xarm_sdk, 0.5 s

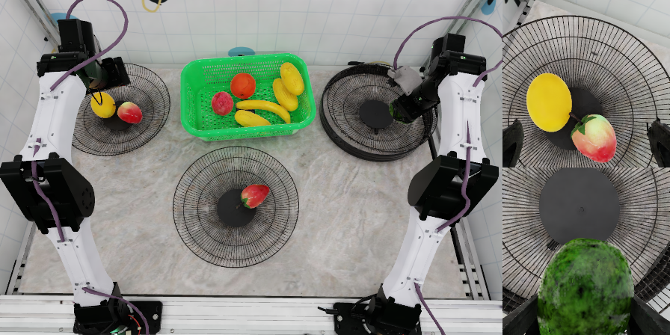R 510 -414 125, 27 -1 -96, 54 -82 16, 53. L 561 378 172, 55 17 -81, 35 -93 5, 87. Camera -1 -5 857, 42 0 -91, 1 -100 0
right.set_servo_cartesian([509.6, -413.7, 125.2, 170.8, -12.5, 35.5])
right.set_gripper_position(494)
left.set_servo_cartesian([560.7, 377.8, 172.4, 176.7, -35.3, 22.7])
left.set_gripper_position(804)

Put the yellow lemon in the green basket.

right.set_servo_cartesian([511.0, -414.0, 123.9, 170.6, -12.6, 35.5])
right.set_gripper_position(121)
left.set_servo_cartesian([527.2, 414.9, 137.4, 178.5, -21.1, 28.4])
left.set_gripper_position(815)
